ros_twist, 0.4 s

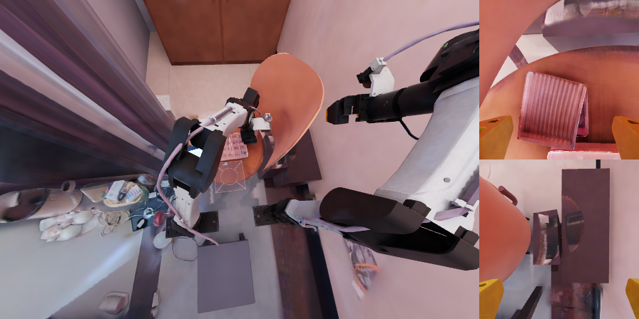R 278 -346 313, 46 1 -89, 1 -100 -1, 94. L 382 -113 52, 12 -38 -92, -99 2 -14, 76. Camera 63 15 631, 30 -9 -95, -11 -99 6

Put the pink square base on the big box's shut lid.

right_twist: {linear: {x: 0.000, y: 0.000, z: 0.000}, angular: {x: 0.00, y: 0.00, z: 0.00}}
right_gripper: {position: 0.094}
left_twist: {linear: {x: 0.000, y: 0.001, z: 0.001}, angular: {x: -0.01, y: -0.01, z: 0.00}}
left_gripper: {position: 0.077}
